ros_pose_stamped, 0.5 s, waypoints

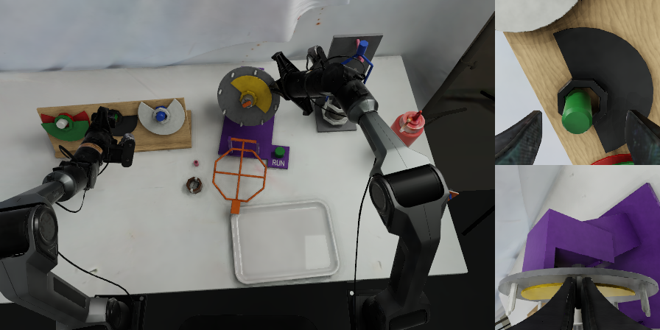R 526 -85 184, 49 51 -70, -49 -50 -71, 5. L 463 352 119, 87 4 -50, -48 35 -81, 59. Camera -5 -8 871, 42 0 -91, -2 -100 -1
right_pose: {position: {x: 0.5255, y: -0.0852, z: 0.1842}, orientation: {x: -0.855, y: 0.346, z: -0.143, w: 0.359}}
right_gripper: {position: 0.0050}
left_pose: {position: {x: 0.4630, y: 0.3517, z: 0.1194}, orientation: {x: -0.502, y: 0.705, z: -0.273, w: 0.419}}
left_gripper: {position: 0.0594}

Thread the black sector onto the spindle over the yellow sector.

right_pose: {position: {x: 0.5234, y: -0.0827, z: 0.1844}, orientation: {x: -0.857, y: 0.345, z: -0.135, w: 0.358}}
right_gripper: {position: 0.0000}
left_pose: {position: {x: 0.4785, y: 0.3493, z: 0.1122}, orientation: {x: -0.507, y: 0.707, z: -0.263, w: 0.417}}
left_gripper: {position: 0.0598}
